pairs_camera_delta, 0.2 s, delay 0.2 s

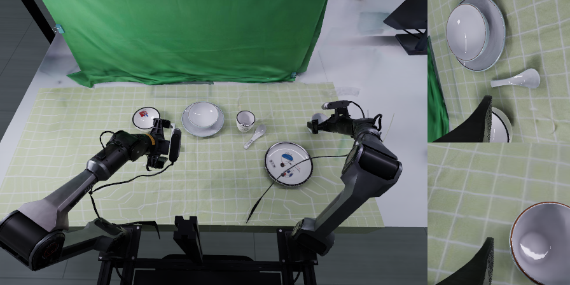R 429 -80 976, -17 -18 97, 98 -17 14, 99. L -155 1 807, 25 -4 97, -17 98 8, 98. Camera 880, 3 -48 -87

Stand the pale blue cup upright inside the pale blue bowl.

R: position x=-2 y=+0 z=+16 rotation rx=+0.2 ry=+0.9 rz=-0.2 | L: grip=+1
